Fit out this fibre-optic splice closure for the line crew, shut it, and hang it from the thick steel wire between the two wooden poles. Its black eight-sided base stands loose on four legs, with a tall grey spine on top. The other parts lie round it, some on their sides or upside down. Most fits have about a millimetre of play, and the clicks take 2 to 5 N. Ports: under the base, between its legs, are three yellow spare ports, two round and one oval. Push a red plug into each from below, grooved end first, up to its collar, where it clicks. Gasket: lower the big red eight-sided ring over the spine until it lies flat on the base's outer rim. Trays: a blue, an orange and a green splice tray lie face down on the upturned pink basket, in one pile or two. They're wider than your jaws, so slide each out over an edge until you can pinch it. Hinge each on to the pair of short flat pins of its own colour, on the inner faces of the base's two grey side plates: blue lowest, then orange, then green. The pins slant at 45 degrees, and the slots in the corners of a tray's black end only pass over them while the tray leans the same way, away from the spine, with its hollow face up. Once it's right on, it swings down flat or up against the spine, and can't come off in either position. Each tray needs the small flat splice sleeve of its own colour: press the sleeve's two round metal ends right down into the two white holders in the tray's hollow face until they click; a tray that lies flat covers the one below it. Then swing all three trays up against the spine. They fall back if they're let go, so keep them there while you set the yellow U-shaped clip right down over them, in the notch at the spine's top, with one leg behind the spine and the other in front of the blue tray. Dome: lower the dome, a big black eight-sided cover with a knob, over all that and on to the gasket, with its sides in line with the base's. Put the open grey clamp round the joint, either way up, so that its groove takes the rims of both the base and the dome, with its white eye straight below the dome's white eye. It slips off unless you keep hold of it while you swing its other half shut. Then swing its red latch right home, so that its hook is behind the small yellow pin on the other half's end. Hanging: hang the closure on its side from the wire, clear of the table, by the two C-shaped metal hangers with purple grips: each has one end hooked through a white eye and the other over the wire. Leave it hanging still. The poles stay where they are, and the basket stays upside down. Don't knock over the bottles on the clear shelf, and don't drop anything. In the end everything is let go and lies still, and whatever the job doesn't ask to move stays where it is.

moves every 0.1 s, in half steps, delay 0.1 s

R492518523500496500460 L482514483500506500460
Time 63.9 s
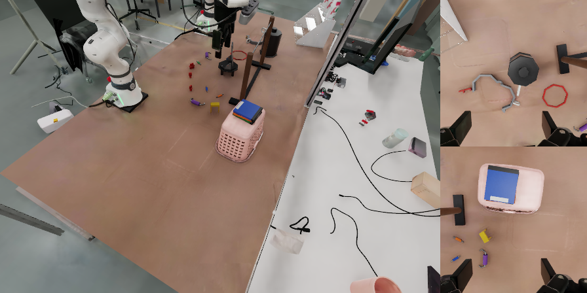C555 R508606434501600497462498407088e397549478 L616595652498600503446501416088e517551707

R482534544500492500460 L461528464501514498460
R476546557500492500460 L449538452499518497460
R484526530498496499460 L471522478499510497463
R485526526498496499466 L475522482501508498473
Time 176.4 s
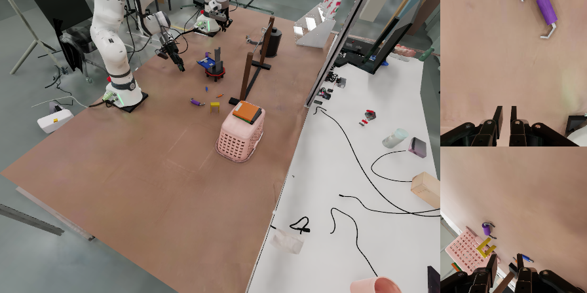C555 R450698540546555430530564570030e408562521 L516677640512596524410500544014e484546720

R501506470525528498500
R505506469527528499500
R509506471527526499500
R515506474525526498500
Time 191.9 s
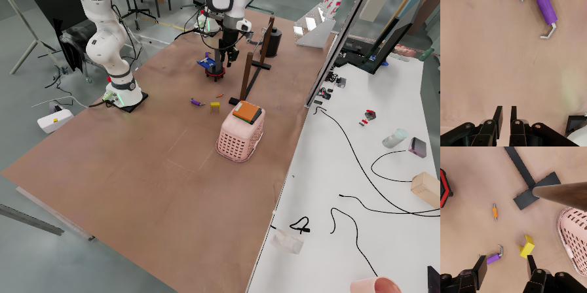C555 R516653492492599492556498417056e407552487 L516677640512596524410500544014e484546720

R523502456501524498500
R523502451501522498500
R524502449504526497500
R520500452504522497500
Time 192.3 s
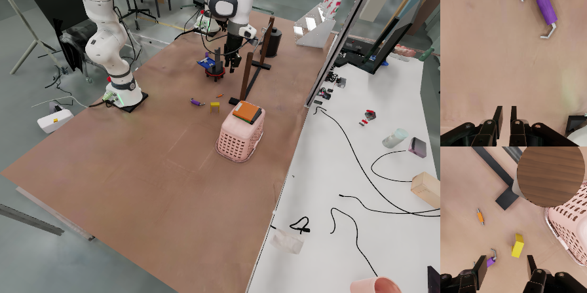C555 R521654482493599493539497408056e411554484 L516677640512596524410500544014e484546720

R521500450504524497500
R525500452501528498500
R524500454501522498500
R524502449502522496500
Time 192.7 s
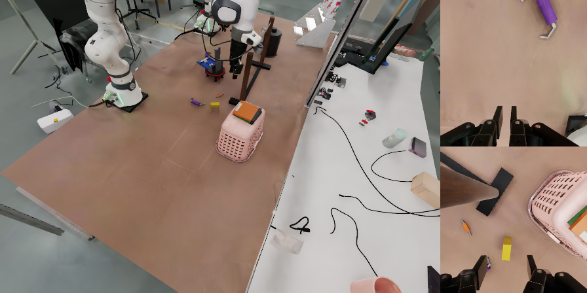C555 R526655470494600495521496402056e414556481 L516677640512596524410500544014e484546720

R523502451502526496500
R520498452502522496500
R523502451504522497500
R525500450504528497500
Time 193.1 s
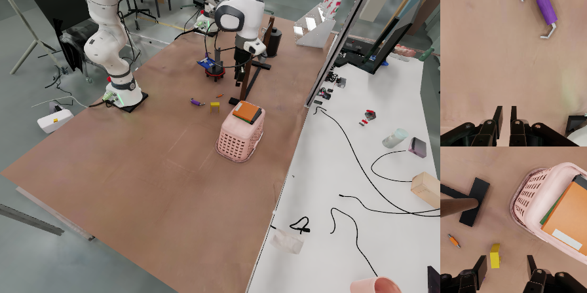C555 R530656458495600496504496400056e418558478 L516677640512596524410500544014e484546720

R524500454502524496500
R524502449503522499500
R525500452502526496500
R524498454502522496500
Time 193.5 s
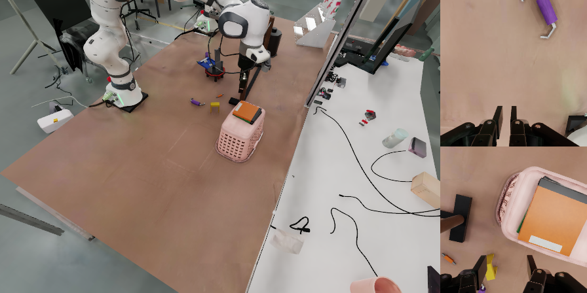C555 R535657448497600497484497401056e423562475 L516677640512596524410500544014e484546720

R521500450504522497500
R525500456504524497500
R524500454501522498500
R513500477501512498500
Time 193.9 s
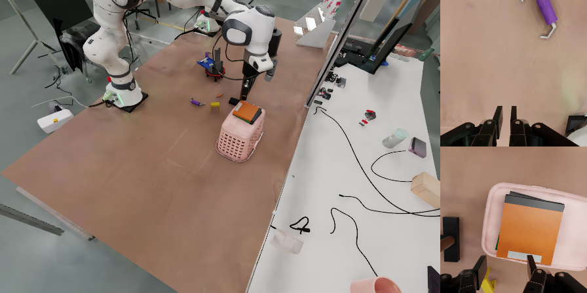C555 R540658436499600498467498406056e427566471 L516677640512596524410500544014e484546720

R510496487501510498500
R510494483503512499500
R512498475503510499500
R510500483503508499500
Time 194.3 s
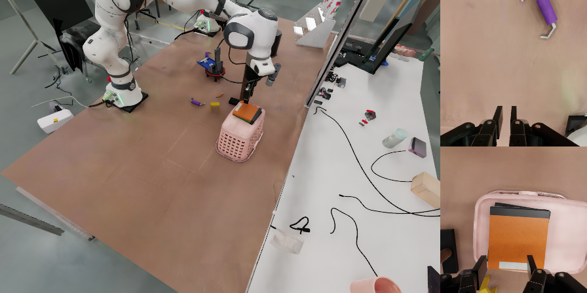C555 R542658431500600499459499409056e430569469 L516677640512596524410500544014e484546720

R509496491501506498500
R506494492501506498500
R507496490503506499500
R507498490503506499500
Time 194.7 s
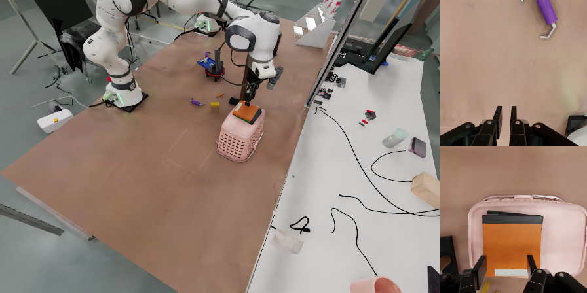C555 R543658428500600499454499411056e431571468 L516677640512596524410500544014e484546720

R507496490502506501500
R504496497
R501496503
R500496504
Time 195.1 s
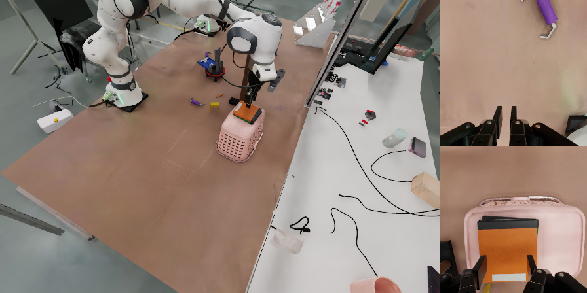C555 R544659426500600499451499413056e433572467 L516677640512596524410500544014e484546720

R500496504
R500496504
R500496504
R499496502
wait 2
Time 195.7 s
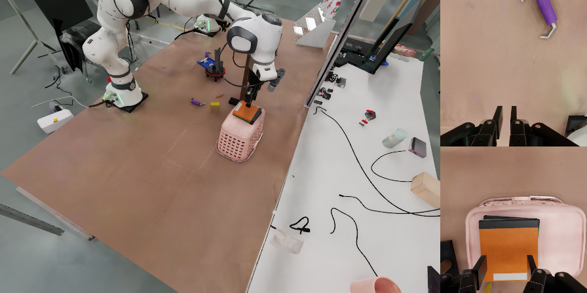C555 R544658426500600499451499413056e433572467 L516677640512596524410500544014e484546720

hold
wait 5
R523514489
R547526475
R553530472
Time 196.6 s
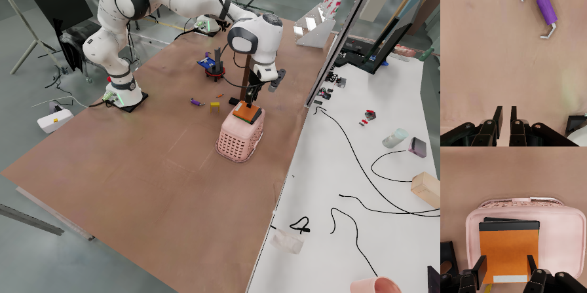C555 R547659425500600499451500413056e435575466 L516677640512596524410500544014e484546720

R551530471500498500500
R550524473
R541524479
R524536487
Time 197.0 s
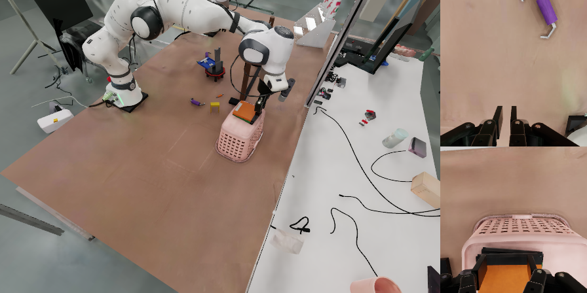C555 R557666420500600499452499412056e444589462 L516677640512596524410500544014e484546720

R509536495
R489526506501504498500
R474520512501508498500
R461504517501508498500
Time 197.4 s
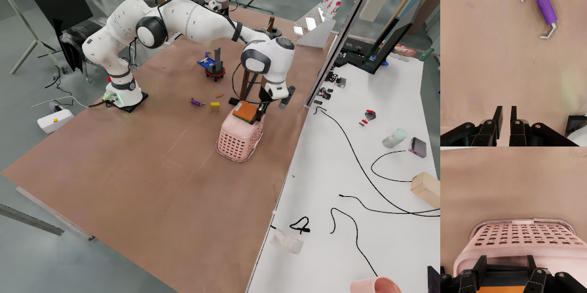C555 R557673419500600499451500413056e446593461 L516677640512596524410500544014e484546720

R465498519500506500500
R476504513498506499500
R489504506
R488500503498504499500
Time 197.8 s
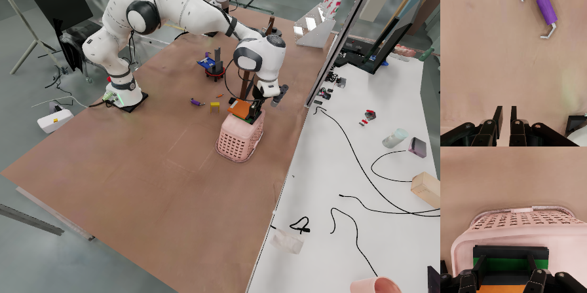C555 R551673422501600500447500415056e441583464 L516677640512596524410500544014e484546720

R485500504
R484500506500504500500
R486500507
R489500506
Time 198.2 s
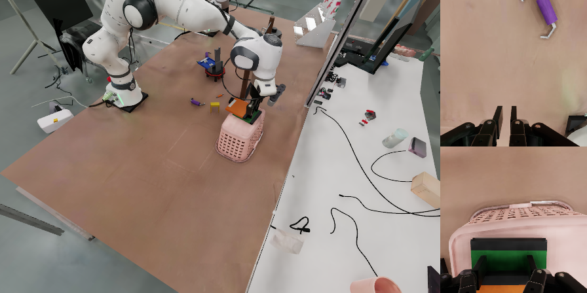C555 R549673423500600499445500416056e439580465 L516677640512596524410500544014e484546720

R486502507498504499500
R491500505
hold
hold
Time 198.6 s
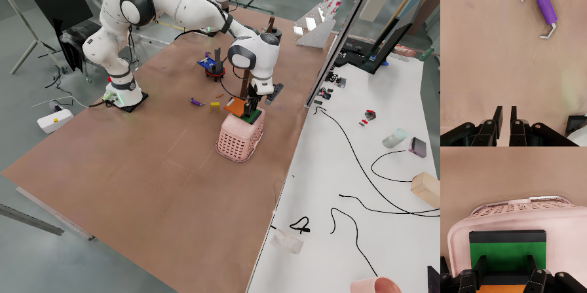C555 R547673425501600499444500417056e437577466 L516677640512596524410500544014e484546720

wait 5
R501472498499500502500
R503444495496498503500
R481444498486496516474
R460468501477494525474
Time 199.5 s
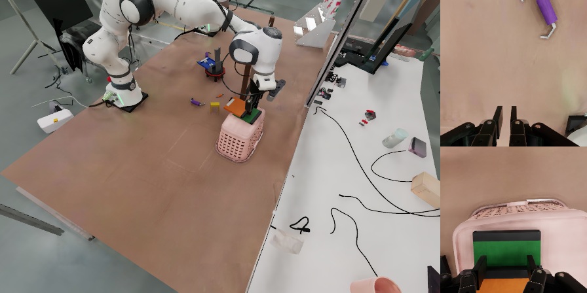C555 R546666423498600496444496417055e437577466 L516677640512596524410500544014e484546720

R452494504471494529477
R454492499470492526487
R450488494469492523500
R450488499469492523500
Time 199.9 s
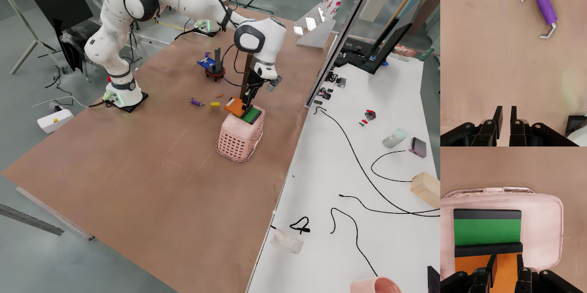C555 R538664424482596478451472417030e438576472 L516677640512596524410500544014e484546720

R447488500468490521500
R447488495467488520500
R445486494468486516500
R446486497466486515500
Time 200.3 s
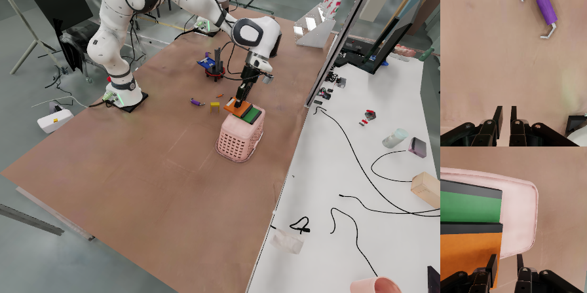C555 R527661423470583452465444425030e435572480 L516677640512596524410500544014e484546720

R447486495466484511500
R447488495466484511500
R447490495467482509500
R450488494468480507500
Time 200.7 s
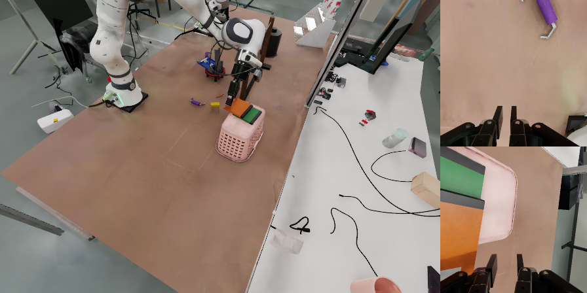C555 R517658422470565431480425438030e429566486 L516677640512596524410500544014e484546720

R453492500469478505500
R455492501470476504500
R468496507471474502500
R472500513471474502500
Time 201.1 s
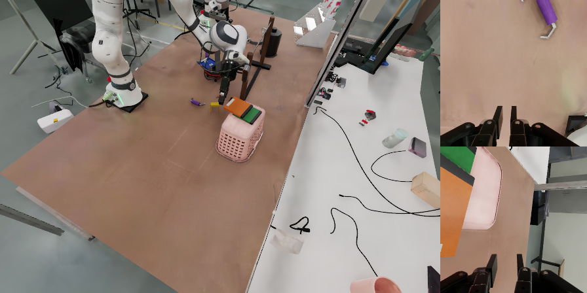C555 R509656423481546413492411454030e422560490 L516677640512596524410500544014e484546720

R480504519471474500500
R487506523472472498500
R498512532475470497500
R506514540475470497500
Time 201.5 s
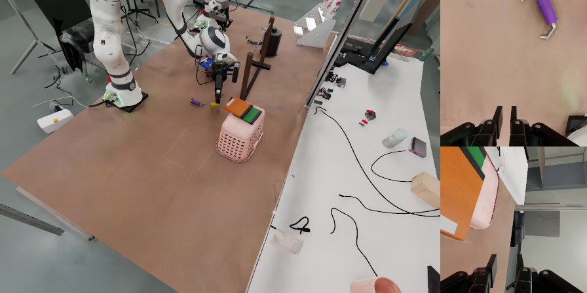C555 R506658427500528404499404472030e418558493 L516677640512596524410500544014e484546720

R519520549478470496500
R529526551480472495500
R522520533488482497500
R525518532490484498500
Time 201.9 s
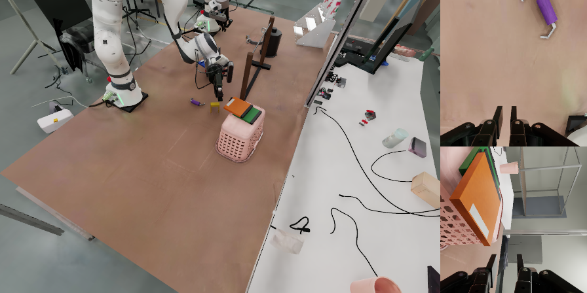C555 R511662438521513403501401487030e421561498 L516677640512596524410500544014e484546720

R532520539490480498500
R534526549488478497500
R518516528490488498500
R517508517494492499500
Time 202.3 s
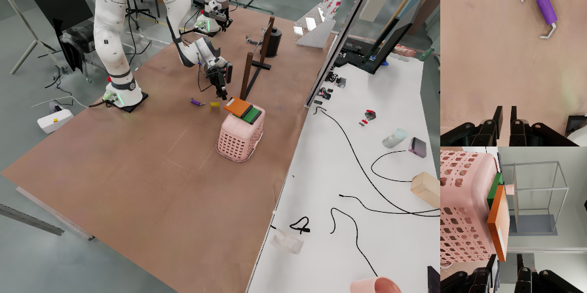C555 R517667446535506406501400494030e425565502 L516677640512596524410500544014e484546720

R519508516495490497500
R518514522495490497500
R513512519494492499500
R511504514496494500500
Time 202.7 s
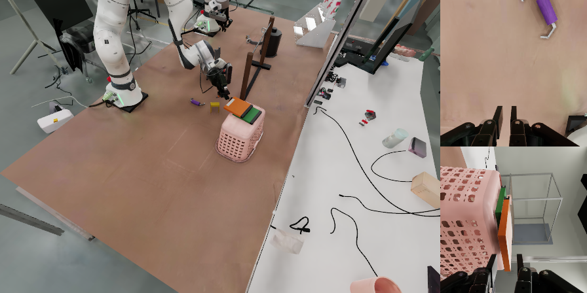C555 R520670451541502409500400497030e427567505 L516677640512596524410500544014e484546720

R509502509
R507504508496496498500
R508504511
R507504510496496498500
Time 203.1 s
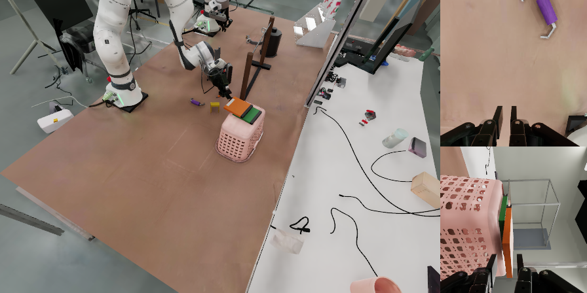C555 R522671453545501411500400499030e428569506 L516677640512596524410500544014e484546720

R507502508498496499500
R504500502
R498500499
R499500497
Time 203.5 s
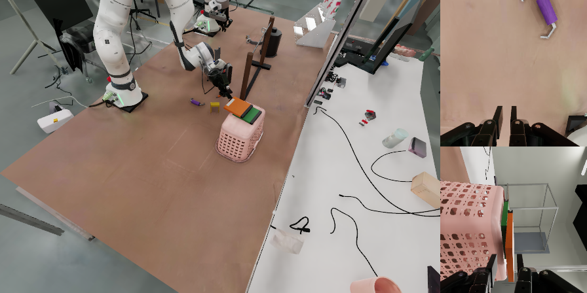C555 R523672455547500412499400500030e429570507 L516677640512596524410500544014e484546720

hold
R503498484
R509498471
R515500463
R517502468
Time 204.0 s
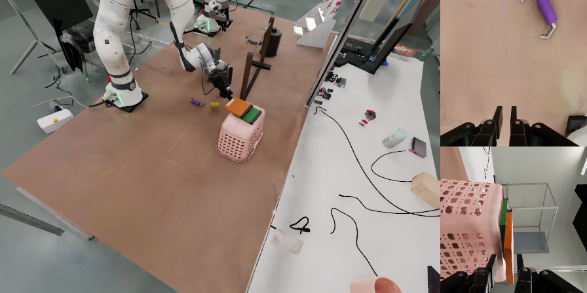C555 R524671452547499412499400500030e430570506 L516677640512596524410500544014e484546720

R515500474
R515500474
R513500477
R510500483
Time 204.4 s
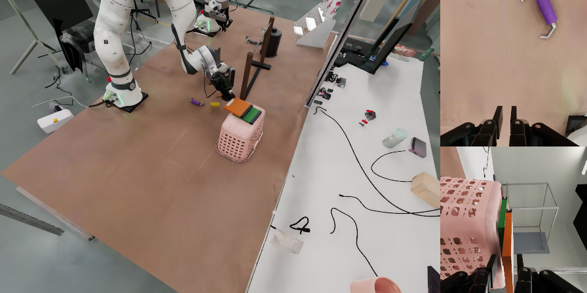C555 R527671446547500412499400500030e431570504 L516677640512596524410500544014e484546720

R503500495500498500470
R501500498500498500470
R499500497500500500473
R499496497500500500483
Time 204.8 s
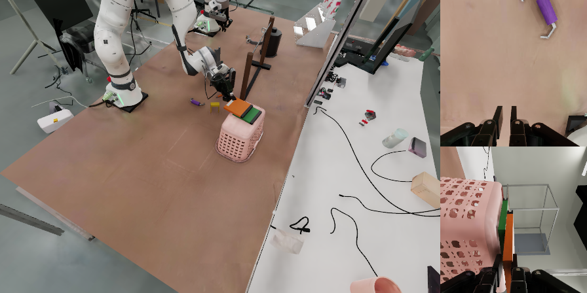C555 R528672445548500412499400500015e432571503 L516677640512596524410500544014e484546720

R499498497500500500488
R499498497500500500488
R498498499500500500488
hold
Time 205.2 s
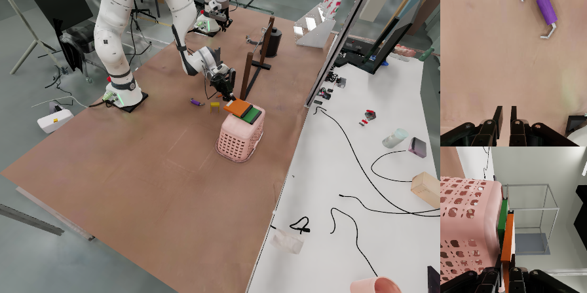C555 R528672444548500412499400500012e432571503 L516677640512596524410500544014e484546720

hold
hold
hold
R492474507
R483448512
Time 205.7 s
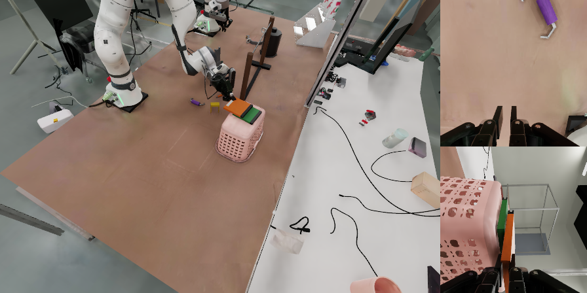C555 R528671444548500412499400500012e430569503 L516677640512596524410500544014e484546720

R477418520489496508490
R477410525482492516490
R483412527476488518490
R487412527475486521490
